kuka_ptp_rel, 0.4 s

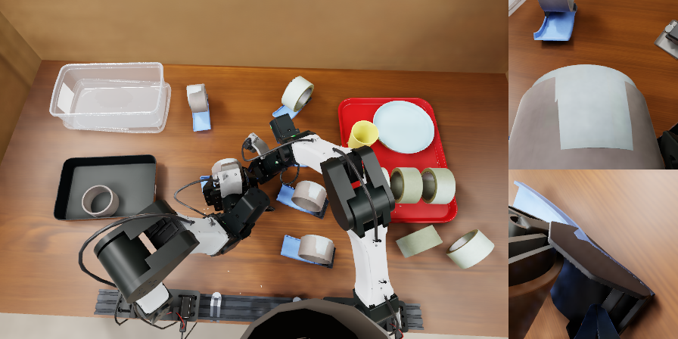R joints 25 131 83 -27 -45 -12, 352 52 18, -16 71 -68, 62 -47 -63, 0. L joints -45 101 30 30 -53 -36, 329 100 76, 88 22 -42, 26 -97 2, 92. Camera 0 13 908, 39 2 -92, 5 -100 0

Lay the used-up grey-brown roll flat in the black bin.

R: PTP_REL {A1 0.05, A2 0.04, A3 0.07, A4 0.01, A5 0.02, A6 0.07}
L: PTP_REL {A1 -0.12, A2 0.30, A3 -0.15, A4 0.67, A5 -0.22, A6 0.20}
L: GRIP(93.0)
